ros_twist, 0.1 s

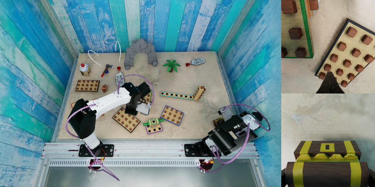R 152 -434 32, 39 16 -91, 35 -94 -1, 59. L 212 95 96, 7 7 -100, -98 21 -5, 0. Camera -152 25 943, 49 2 -87, 0 -100 -2

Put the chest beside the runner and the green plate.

right_twist: {linear: {x: 0.009, y: 0.019, z: 0.120}, angular: {x: -0.05, y: 0.03, z: -0.02}}
right_gripper: {position: 0.018}
left_twist: {linear: {x: 0.000, y: 0.000, z: 0.000}, angular: {x: 0.00, y: 0.00, z: 0.00}}
left_gripper: {position: 0.000}
